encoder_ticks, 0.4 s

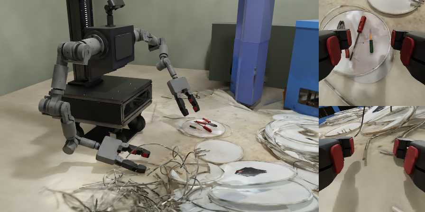R joints 88 -68 -13 40 -89 -79 -6, 345 -278 41, 92 25 -30, 18 -96 -24, 106. L joints -93 -19 162 -123 22 36 -76, 467 360 146, 55 -28 -79, -49 -87 -3, 106. Camera 941 -1677 952, -32 88 -34, 94 34 0
3050,1274,1900,2505,1030,1149,1979,106,989,1830,3896,644,2298,2455,1182,106

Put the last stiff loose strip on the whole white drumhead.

3104,1382,1836,2531,923,1178,2052,106,970,1825,3929,643,2329,2469,1156,106
